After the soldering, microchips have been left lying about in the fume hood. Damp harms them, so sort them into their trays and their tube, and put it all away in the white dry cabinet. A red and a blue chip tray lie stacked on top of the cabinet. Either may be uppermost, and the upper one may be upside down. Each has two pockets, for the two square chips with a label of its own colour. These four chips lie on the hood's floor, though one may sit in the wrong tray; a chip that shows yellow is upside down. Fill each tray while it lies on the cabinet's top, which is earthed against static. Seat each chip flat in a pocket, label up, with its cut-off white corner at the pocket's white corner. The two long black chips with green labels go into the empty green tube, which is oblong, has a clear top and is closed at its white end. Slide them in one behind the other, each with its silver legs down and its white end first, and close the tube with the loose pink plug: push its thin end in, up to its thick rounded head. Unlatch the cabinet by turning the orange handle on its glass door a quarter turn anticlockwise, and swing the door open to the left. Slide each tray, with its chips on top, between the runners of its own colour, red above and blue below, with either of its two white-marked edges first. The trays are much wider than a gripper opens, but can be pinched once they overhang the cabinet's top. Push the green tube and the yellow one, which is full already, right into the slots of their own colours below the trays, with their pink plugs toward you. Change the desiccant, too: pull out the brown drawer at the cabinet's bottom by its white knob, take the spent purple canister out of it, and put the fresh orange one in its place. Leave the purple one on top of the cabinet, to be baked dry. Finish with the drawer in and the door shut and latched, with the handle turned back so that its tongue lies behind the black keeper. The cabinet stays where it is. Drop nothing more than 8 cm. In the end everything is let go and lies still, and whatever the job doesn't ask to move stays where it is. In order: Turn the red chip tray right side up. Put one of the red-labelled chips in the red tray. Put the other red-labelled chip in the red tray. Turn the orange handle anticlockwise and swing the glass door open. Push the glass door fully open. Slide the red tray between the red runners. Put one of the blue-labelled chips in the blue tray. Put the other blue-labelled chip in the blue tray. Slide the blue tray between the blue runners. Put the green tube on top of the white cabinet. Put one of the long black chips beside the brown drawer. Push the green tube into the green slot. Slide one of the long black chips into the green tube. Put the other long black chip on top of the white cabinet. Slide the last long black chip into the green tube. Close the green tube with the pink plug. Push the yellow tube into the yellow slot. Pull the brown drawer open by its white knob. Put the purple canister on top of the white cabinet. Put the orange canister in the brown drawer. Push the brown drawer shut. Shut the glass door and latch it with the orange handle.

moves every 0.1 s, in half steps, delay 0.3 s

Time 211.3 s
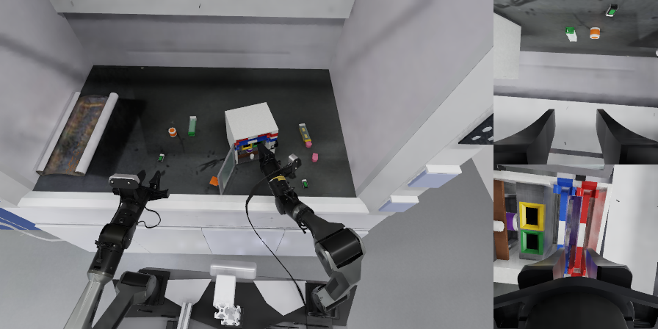C559 R515696386465504594485401499025 L429680355511532594401506510042

R514498503494498474500 L509434549506498500500
R512494503496498476514 L509438549506498500500
R514494505498498472514 L512440557504498500500
R517490507498498468507 L513436571
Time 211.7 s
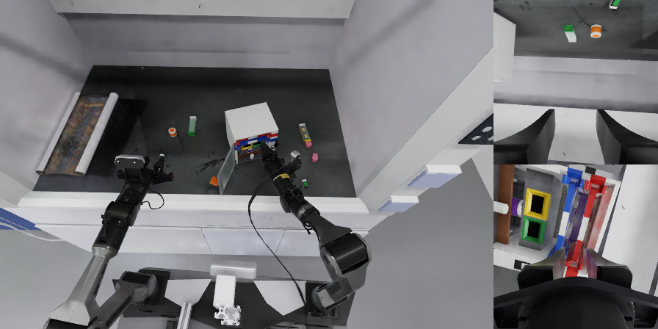C559 R517695386464510593472404499025 L430678366510537592401505509042

R514494505498498476500 L509438547508500499500
R514496505496498476500 L509442547508498499500
R516494505496498474500 L510442555506498500500
R518492507498500468500 L513442569506498500500
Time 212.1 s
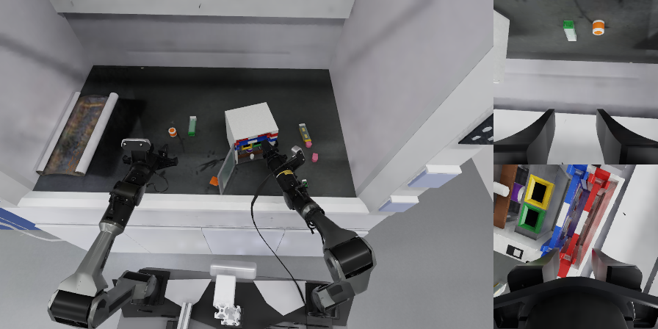C559 R519692387464514592459409497039 L432678377509541591400505508042

R514496505498500476500 L509440543510498501500
R514496505498500476500 L509442543510498501500
R518494505496500474500 L511442551510496499500
R522490506498500470500 L512442563510496499500
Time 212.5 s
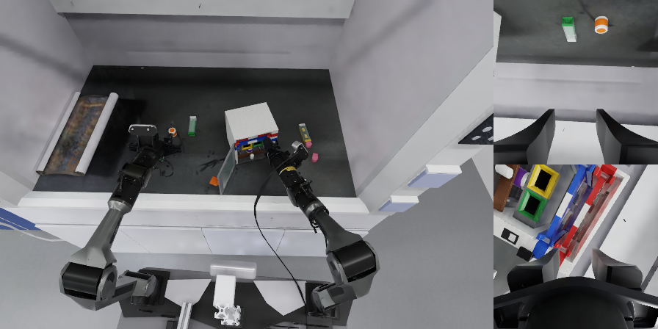C559 R522689387464517592447415495039 L434680389507545589400504506042

R518496505497502478500 L509438538512498499500
R518498505498502476500 L507438538512498501500
R520498505498502474500 L507440546512498501500
R526492504498502470500 L510442559512496501500
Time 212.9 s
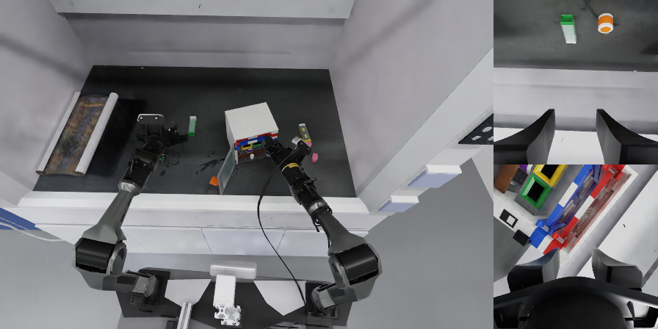C559 R524687388465520592436423493039 L436684400506549587400503505042

R528490504498502468500 L512448559510496501500
R528490504498504468500 L512450557510496501500
R528492504498504468500 L512446555512496501500
R528494502496504466500 L510446553514494501500
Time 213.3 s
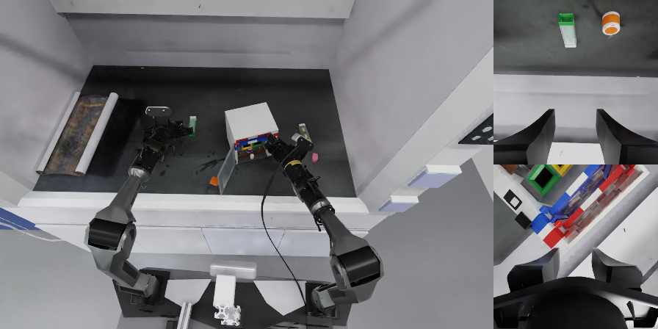C559 R527684388468524592426434491039 L438691412504552585400502503042

R530496502496504466500 L507446552514494501500
R530496502496504466500 L507444550514494499500
R530496500496504466500 L507442548514494501500
R530496500496504470500 L507434540516494501500
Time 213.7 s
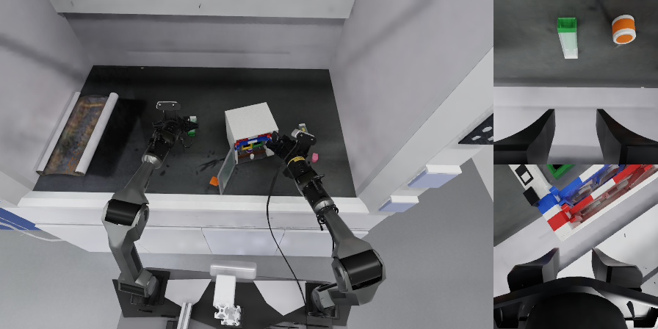C559 R530681389472527592415448490039 L440701424501556583400500501042

R528498500496504472500 L504424532518496501500
R524502500494504476500 L502412524518496499500
R524502498494506474500 L501400516520496499500
R524500496494506472500 L499390510520496499500
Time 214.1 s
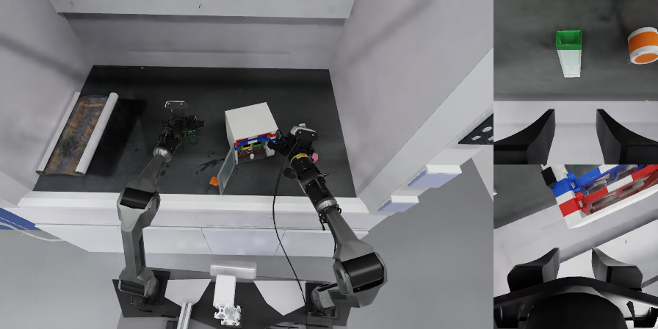C559 R534678389477529593408463489039 L442713433499560580400499499042

R524500496494506474500 L500384506522496499500
R518502497493506480500 L498378502522496501500
R516504495493506478500 L498370498522498501500
R516504493492506474500 L498362494522498499500
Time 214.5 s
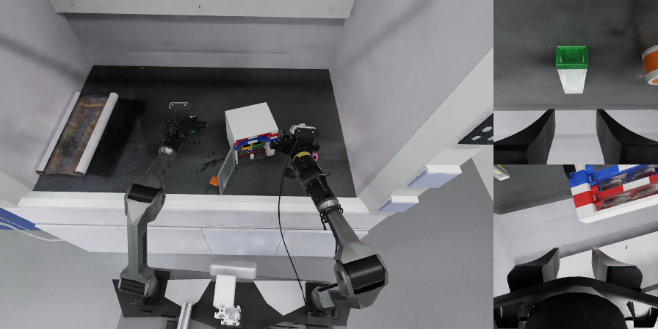C559 R537676389482531593403477489039 L442719437498561579400499498042

R512508495493504480500 L495358492524498498500
R510510497491504489500 L495358490524498498500
R508514497492504495500 L497358490522498499500
R506516498492504499500 L497358490522498499500
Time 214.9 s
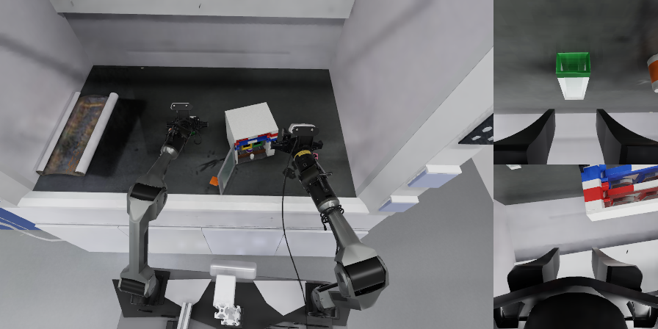C559 R538674388486532594401488489039 L443721437497561579400498498042

R510514497491506493500 L497366490522498499500
R510512495491506491500 L497388490520500499500
R510508495491506487500 L497422492514500499500
R510504495493504482500 L498456496508500499500
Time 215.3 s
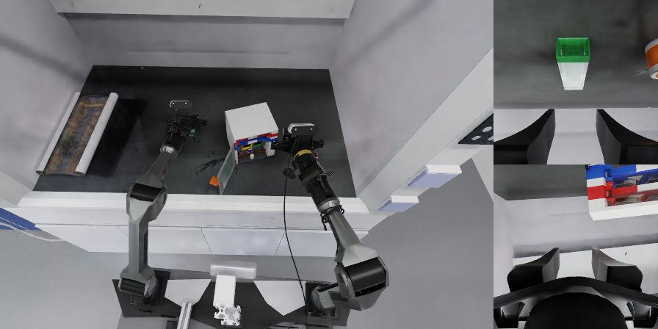C559 R539674388487533593401491489039 L443713438497558581400498497042

R510504495495504486500 L500482498
R508508497495504490500
R506508500496504494500
R506510500494504498500
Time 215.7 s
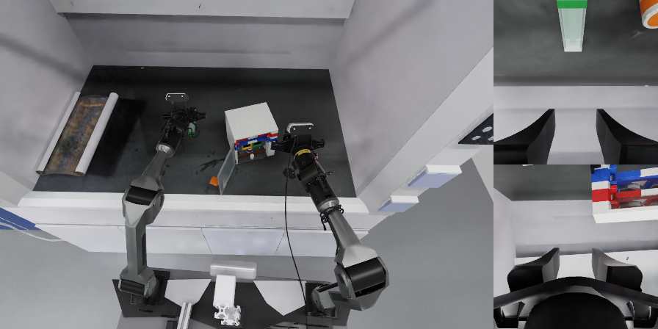C559 R540673387490535593401498490039 L442703437497553585400499497042

R506510500494504498500
R506512500494504498500
R504512500
R502510500
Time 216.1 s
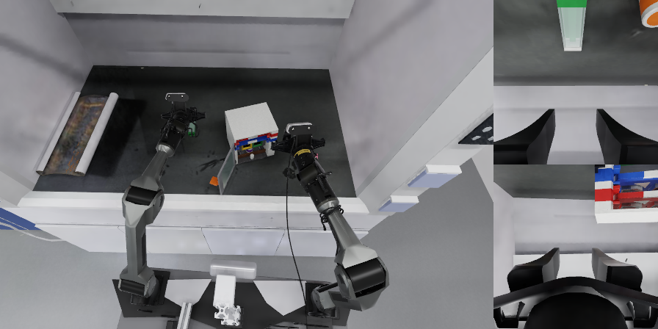C559 R540673387491535593400500491039 L442703437497553585400498497042

R500506500
R498504502
hold
hold
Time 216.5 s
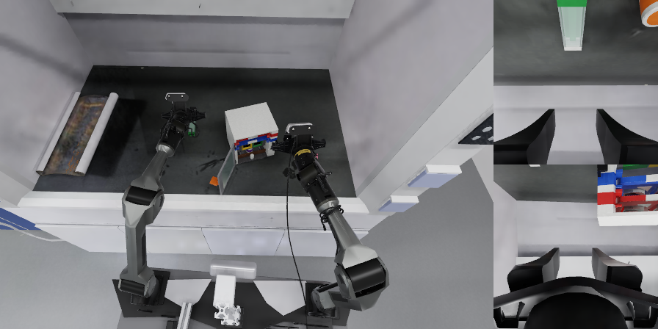C559 R541673387492537593400500492039 L442703437497553585400498497042

R500506502
R500506502
R500504502
R500504500
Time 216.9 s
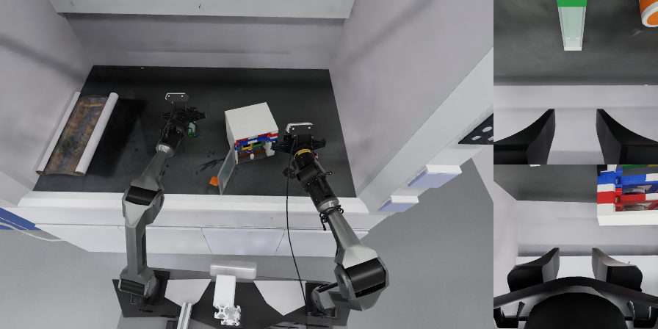C559 R540673387492537593400500492039 L442703437497553585400498497042

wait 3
L500504500
L500508502502498498500
L496528504502496500500
L495542508
L497556508
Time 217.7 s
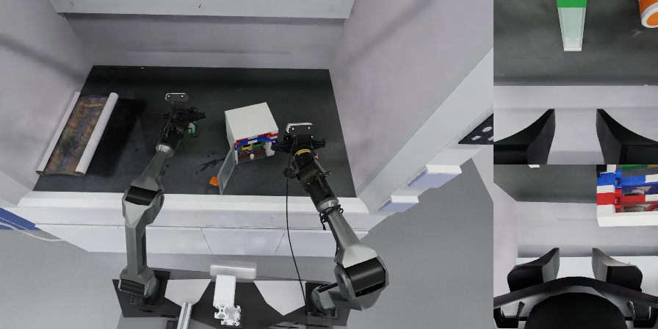C559 R540673387492537592400500492039 L442704437496553585400499496042

L499566508
L500576506
L502578506
L502560504
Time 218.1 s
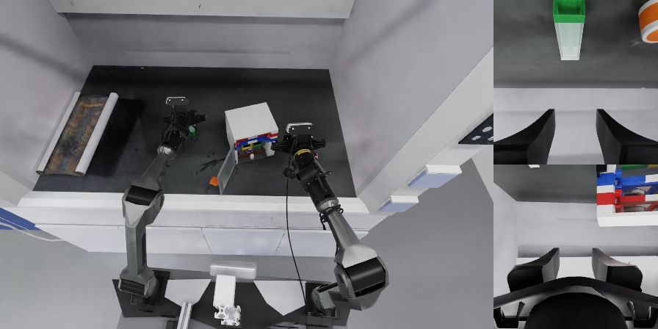C559 R540673387492537592400500492039 L442709437495551586400499495042

L504554500498502500500
L504550498496504498500
L504550498
L498544498
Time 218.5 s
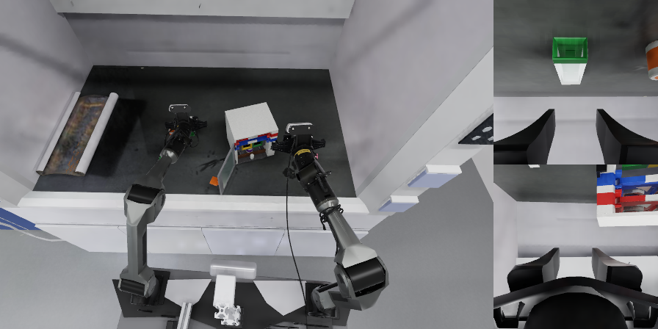C559 R540674387492537592400500492039 L442718437496551586400499496042

L494542498494498500500
L494540498494498500500
L492540499494498502500
L492542497494498502500
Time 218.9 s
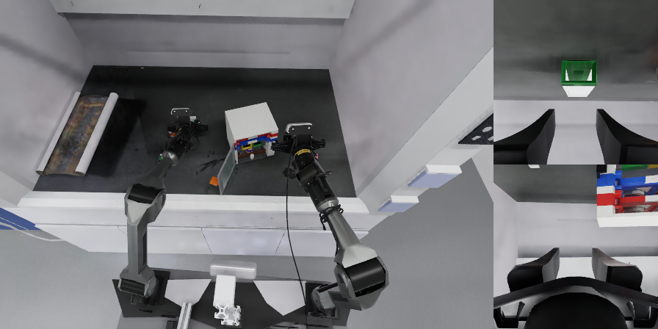C559 R540674387492538592400500492039 L444722437499551586400500498042

L490538497494498502500
L490534499494496500500
L488534499494496500500
L486530499494494502500
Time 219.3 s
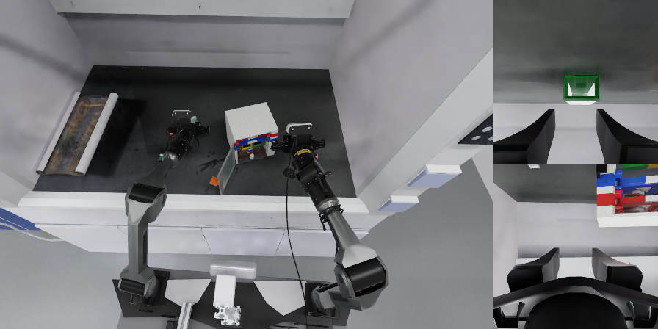C559 R540674387492538592400500492039 L444725437500551586400500500042

L484528499494494502500
L484524499494494502500
L484524497494494502500
L484522497494494502500
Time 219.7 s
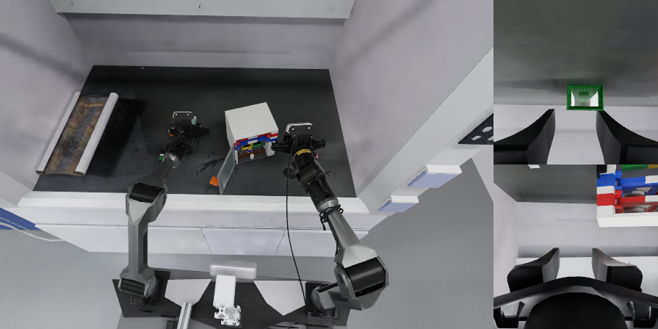C559 R540674387492538592400500492039 L445726437501551586400501500042

L484522497494494502500
L484520499494494502500
L486516499494496502500
L490508499
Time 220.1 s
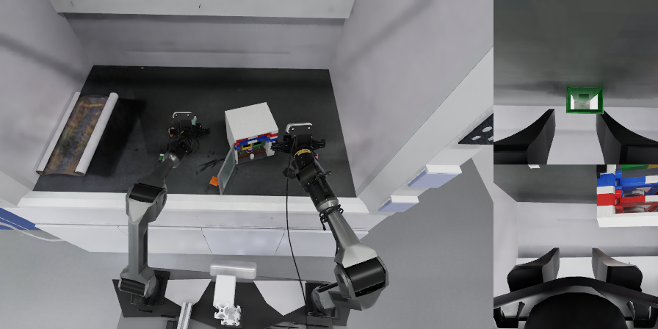C559 R540674387492538592400500492039 L445727437501551586400501500042

L494500500
L496496502
L498492502
L500494502
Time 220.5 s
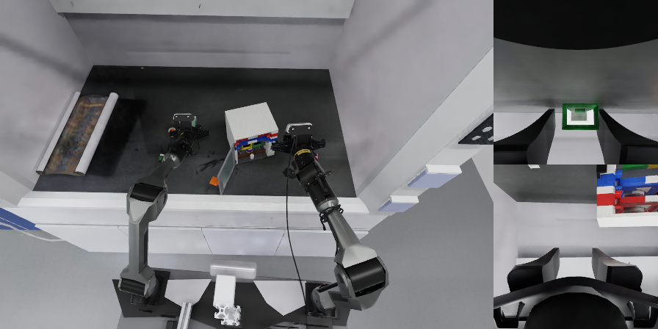C559 R540674387492538592400500492039 L444730436499554584400500499042

L500496502
L500496502
hold
hold
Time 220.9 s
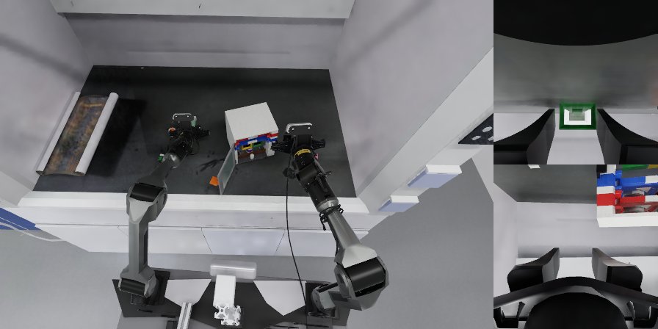C559 R540674387492538592400500492039 L443730436499554584400500498042

hold
hold
L502500500500500500460
L500500500500500500460
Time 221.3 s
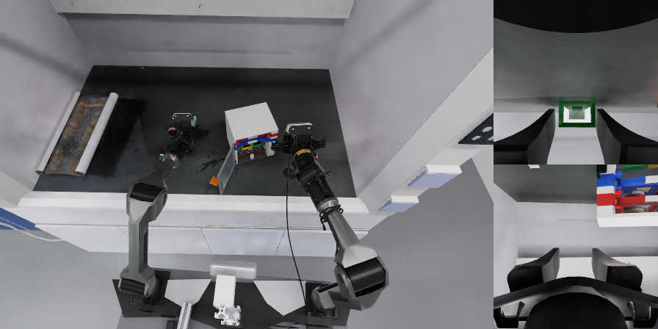C559 R540674387492538592400500492039 L443729436499554584400500498042

L500500500500500500474
L502500500500500500475
L500500500500500500475
L500500500500500500475
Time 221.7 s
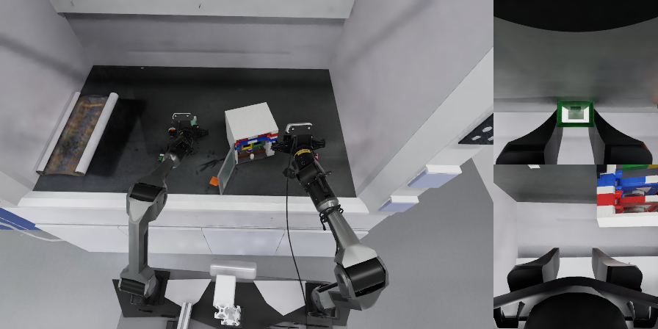C559 R540674387492538592400500492039 L443729436499554584400500498026

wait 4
L500492500
L498484500502498500490
L502456496504498500490
L506430494508498497490
L517392483512496495490
L530364474516496493490
L550352467516496493490
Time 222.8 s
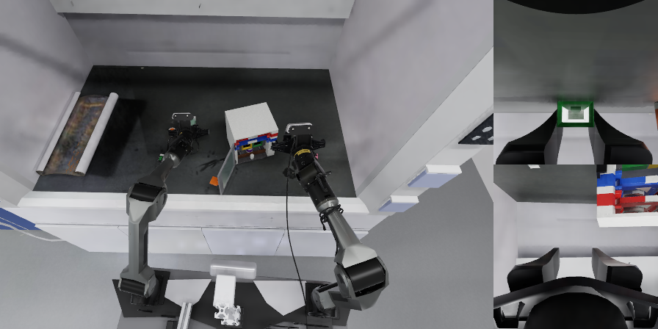C559 R540674387492538592400500492039 L442727436497554584400500496026

L562354464516498493490
L575366459514498495490
L583376458510498495490
L593390454508500497490
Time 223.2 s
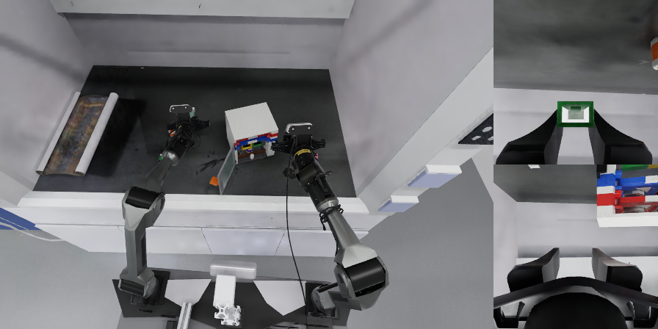C559 R540674387492538592400500492039 L448707432495548587400504492026

L601400447
L593418448502506500490
L583434450500508502490
L573448455498508502490
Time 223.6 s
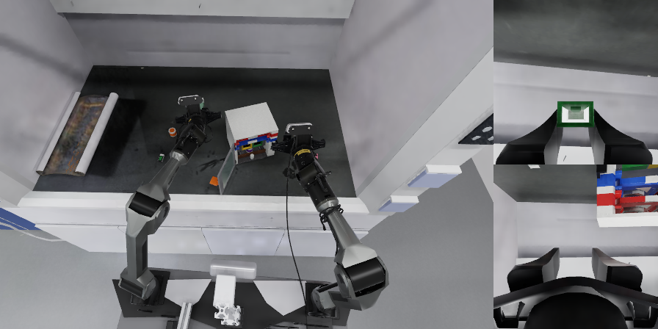C559 R540674387492538592400500492039 L462689426495546589401507490026

L548468471500506504490
L552480470500510506490
L562488468499512508490
L576484461499514508490
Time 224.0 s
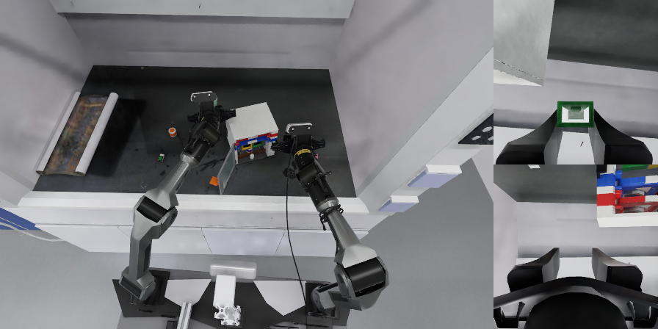C559 R540674387492538592400500492039 L475679418498548588401509493026

L560486472500512506490
L557496478501512508490
L553504482501512510490
L549508485501512510490
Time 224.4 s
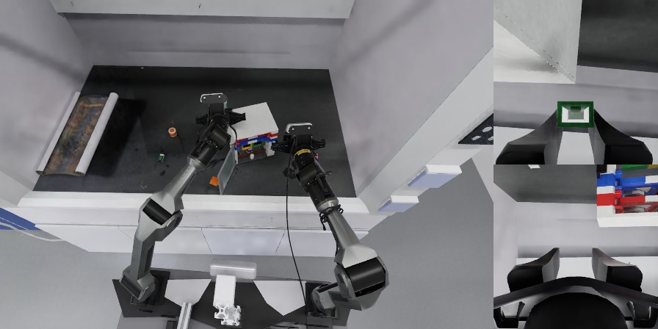C559 R540674387492538592400500492039 L484677411502551586400507498026

L549506487501512510490
L543504489503512508490
L532500494505508508490
L526500496504508506490
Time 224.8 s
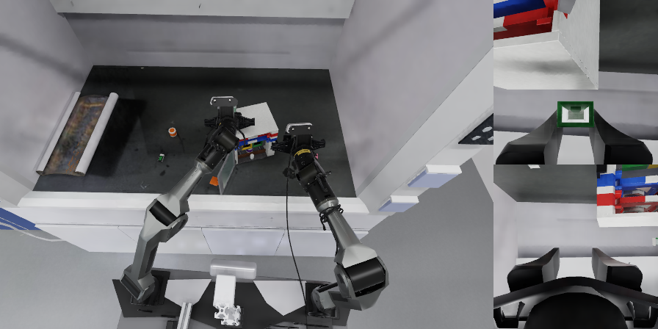C559 R540674387492538592400500492039 L491679408505553584400505503026

L524500498504506506490
L522500501504506506490
L524502500506506506490
L524502498506508506490
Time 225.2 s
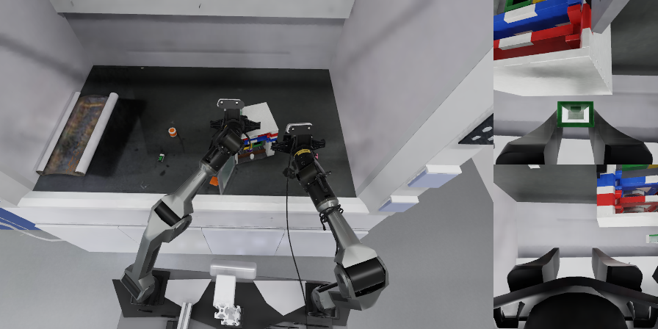C559 R540674387492538592400500492039 L495680406507555583400503506026

L522500501506506506490
L516498503506506506490
L512494505508504505490
L508494505506504504490
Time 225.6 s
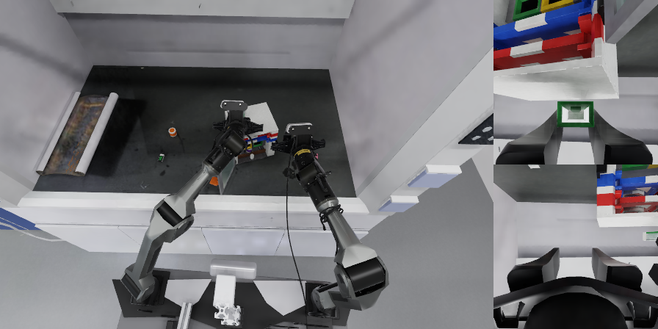C559 R540674387492538592400500492039 L497681405508556583400502508026

L508494505506504504490
L508494505508504503490
L506494506506502502490
L506494506506502502490
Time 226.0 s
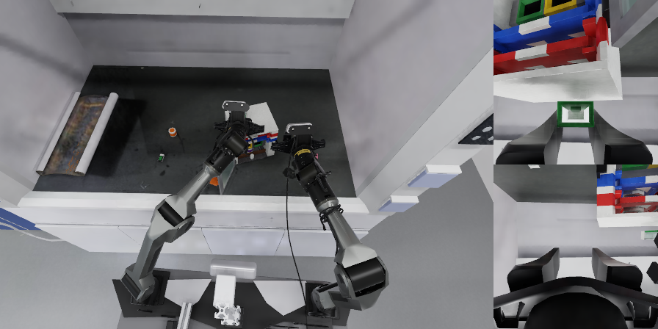C559 R540674387492538592400500492039 L498681405508556583400501509026

L502492504
L500494502
L500496502
hold
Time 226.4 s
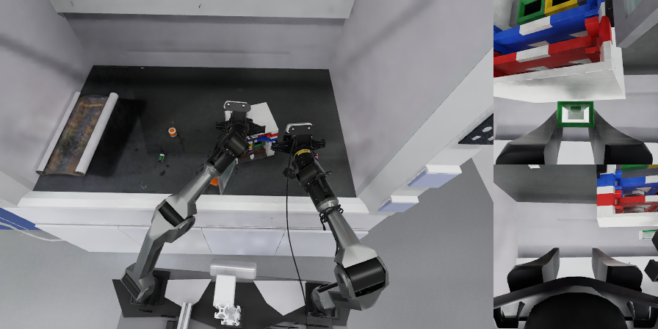C559 R540674387492538592400500492039 L499681405509554583401500510026

hold
hold
L500504498
L502510498
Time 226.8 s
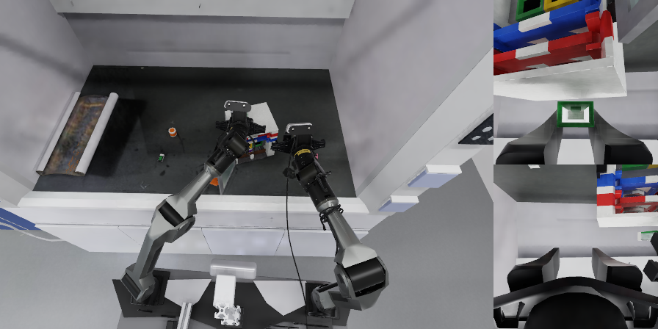C559 R540674387492538592400500492039 L499681406509554584401499511026

L502514498
L502512498
L500510498
L500504498
L498502498
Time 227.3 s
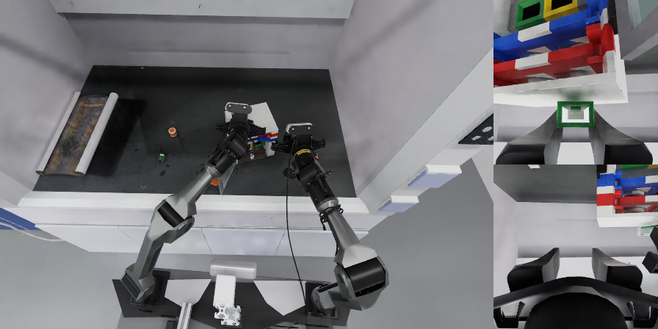C559 R540674387492538592400500492039 L499684406509554584401498511026

L498504498
L498502496
L498502498
L498502498
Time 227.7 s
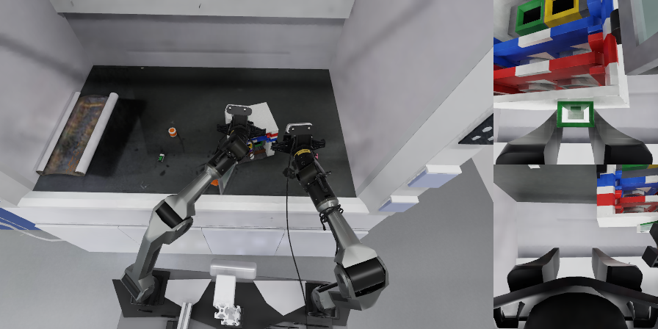C559 R540674387492538592400500492039 L500685406509553584401499511026

L498502498
L498502498
L498502498
L498502498
L498502498
L498502498
L496502498
L498502498
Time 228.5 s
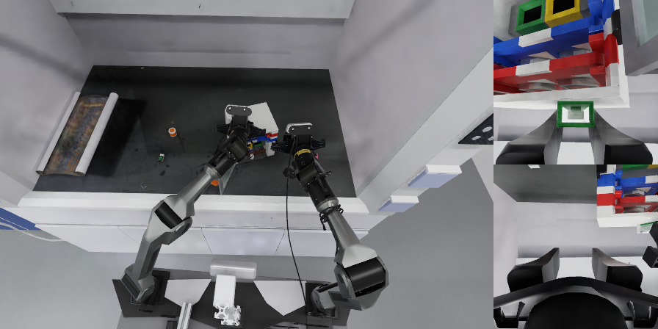C559 R540674387492538592400500492039 L500685406509553584401500511026

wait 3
R510514501 L498502500500500500514
R522526501500500496500 L498502500500500500513
R538544491500502494500 L500494498500500500510
R549552483499504492500 L500486498
R551550479500502494500 L500480498
R548552473498502496496 L497472492
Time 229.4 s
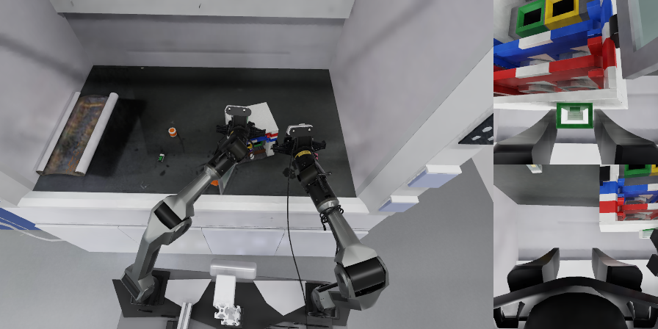C559 R543679387493539592400502492039 L499686405509554584401500511037

R544556469496500496500 L495468488
R544562465494500496500 L495466486496502502500
R539566461492500497500 L477468488492506503500
R535568458490500499500 L459476491488510503500
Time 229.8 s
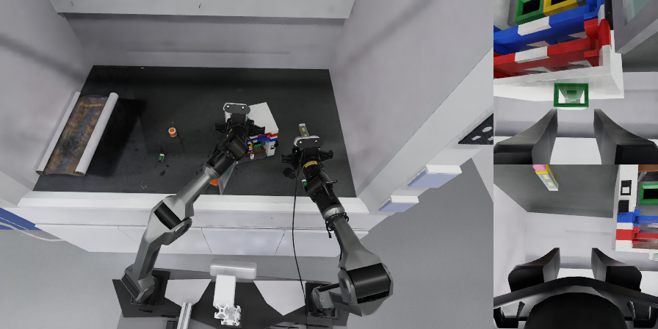C559 R551688382495541591400506492036 L498681404508553585400500510037

R531570456490500501500 L447488494486514505500
R522548470492500501500 L458492499490510503500
R520548469492500503500 L450498501490512501500
R519554461490500503500 L438506502488516501500
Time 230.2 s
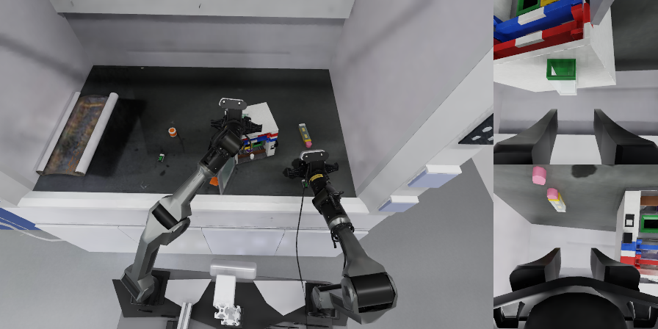C559 R557699375494545589401507490036 L493675402511557582401499513037

R521568452486500503500 L428508503488522499500
R518554465488502503500 L448502507494516496500
R514552465486502505500 L453502509497516492500
R513556459486500507500 L449506509499518490500
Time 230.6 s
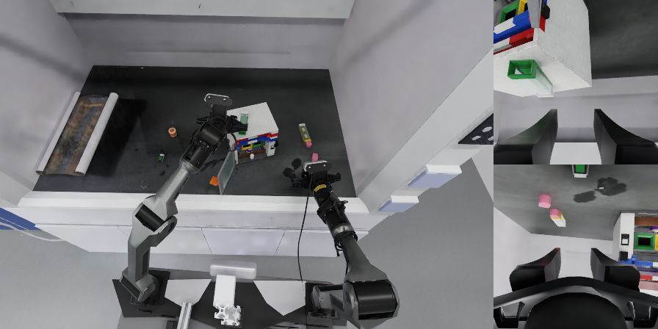C559 R559707368492548587401507487036 L481674401514563577402499519037

R513566451482500507500 L437510510501520490500
R512554463486502505500 L455506511503516490500
R512542473488504505500 L457502509505512486500
R515534479490506505500 L452502507507510483500
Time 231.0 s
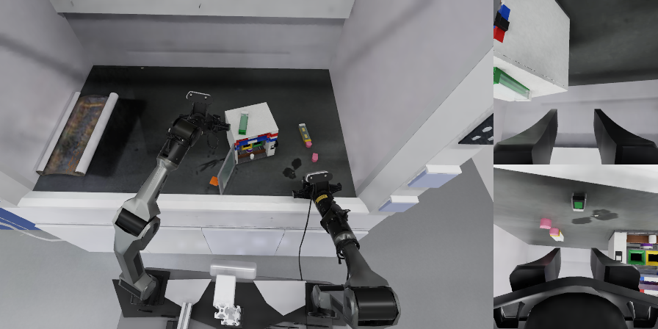C559 R560714361489553584401505483036 L469675401520565574403500526037

R515534479490508505500 L438502508509510481500
R515530485490508503500 L455500513509506481500
R515524491492508503500 L455498511511504481500
R516518497494510502500 L448498507513500481500
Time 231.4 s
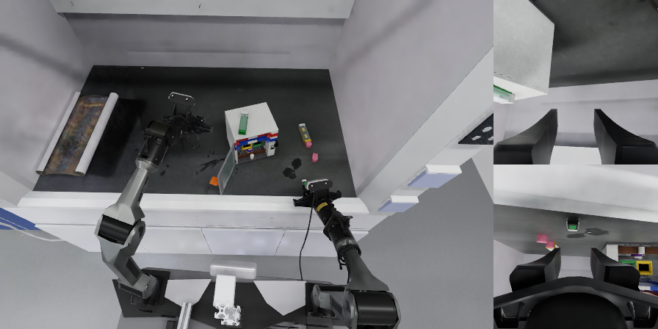C559 R559718357486555582402503481036 L457675400526563574405503531037

R514516499494510502500 L436498506515498481500
R516516499494510502500 L451496511513498481500
R516516499494510502500 L449496511515494483500
R514516499494508502500 L441500510515490485500
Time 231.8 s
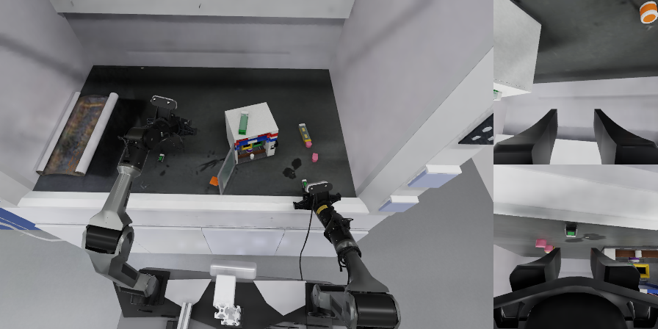C559 R559719356485556582402503480036 L446675398528558576405504532037

R512514499494508500500 L428502509517488487500
R510512499494506500500 L445502514515490487500
R506510500 L447504516513488487500
R500506500 L447506518511488489500
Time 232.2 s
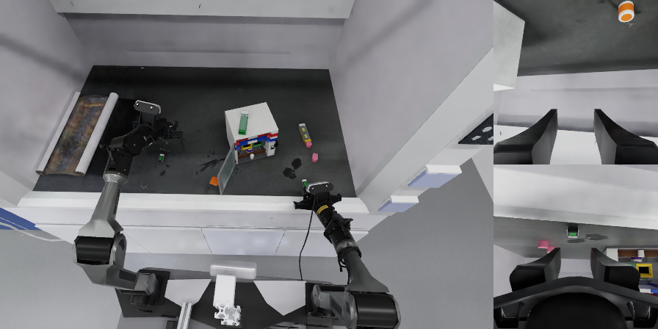C559 R560720356487556582401502483036 L435675396527552581404503529037

L447510518511486489500
L451510517509486489500
L461508519509488489500
L471508518507490487500
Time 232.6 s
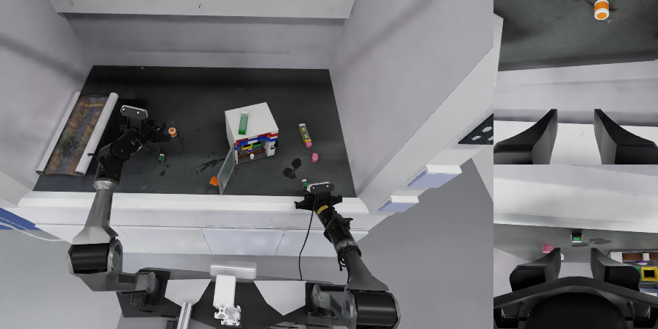C559 R561721356488558581401501485036 L426675396522547585403499526037

L475508520505490488500
L477508520505492486500
L477510520503492488500
L477510520503492488500
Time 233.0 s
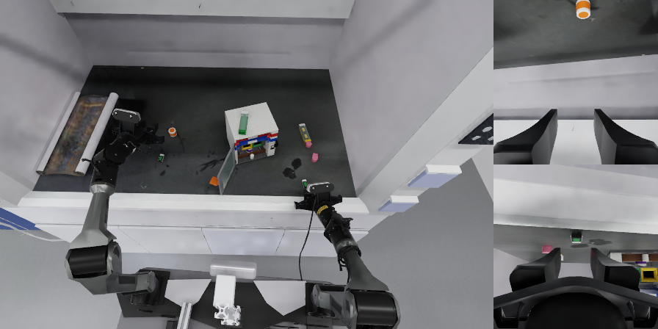C559 R561721356488558580401501485036 L421675395518544588403496522037

L479510517503490486500
L479510517503490486500
L485510519503492486500
L491510519503494486500
